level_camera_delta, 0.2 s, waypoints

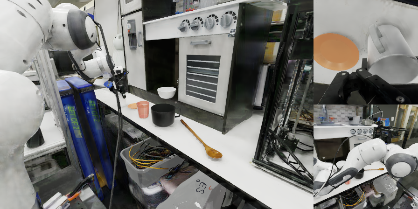R -257 318 1018, 22 93 30, -82 1 57, 72. Camera 384, -1 35 94, 100 3 0

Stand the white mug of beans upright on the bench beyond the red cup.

R498502498499500500460
